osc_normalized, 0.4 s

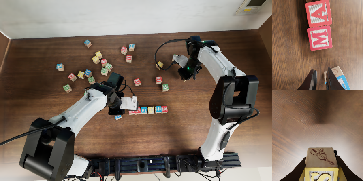R 416 -246 65, -1 0 -100, 58 -81 -1, 30. L 257 86 61, -1 -27 -96, -100 5 0, 15. Camera 70 25 794, 36 -1 -93, -4 -100 0

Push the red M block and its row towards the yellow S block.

[-0.561, 0.242, -0.003, -0.015, 0.013, 0.710, 0.65, 0.000, 0.000, 0.000, 0.000, 0.000, 0.000, 0.72]
